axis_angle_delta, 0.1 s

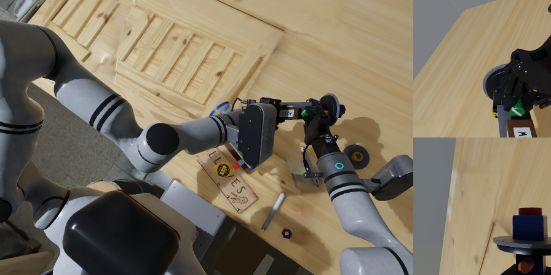R 464 -175 257, 70 51 -50, -45 -22 -86, 18. L 427 -114 266, 67 -42 -61, -74 -42 -52, 30. Camera 228 -95 763, 11 19 -97, 54 -84 -10

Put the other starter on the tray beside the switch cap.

right position: 0.0 -0.3 -0.3; rotation: 0.65 -0.73 -0.21 6.9; gripper: 0.0
left position: 0.0 0.0 0.0; rotation: 0.60 0.74 -0.30 0.1; gripper: 0.0
